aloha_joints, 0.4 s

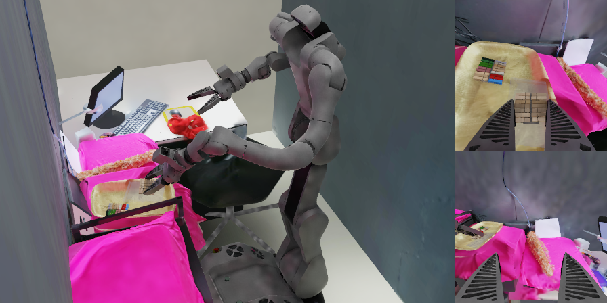R joints -144 3 8 -167 4 -24 7, 232 -252 206, 93 2 -36, 2 -100 1, 119. L joints 42 31 26 -98 -73 61 22, 527 56 79, 57 -44 -69, -35 -90 27, 63. Base. Camera 805 1584 1276, -30 -77 -56, -93 37 0
[0.737, 0.539, 0.446, -1.708, -1.276, 1.066, 0.391, 0.53, -2.507, 0.058, 0.144, -2.920, 0.068, -0.425, 0.121, 0.99, 0.000, 0.000, 0.000]

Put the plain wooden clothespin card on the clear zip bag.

[0.754, 0.551, 0.469, -1.693, -1.239, 1.023, 0.347, 0.50, -2.507, 0.058, 0.144, -2.920, 0.068, -0.425, 0.121, 0.99, 0.000, 0.000, 0.000]
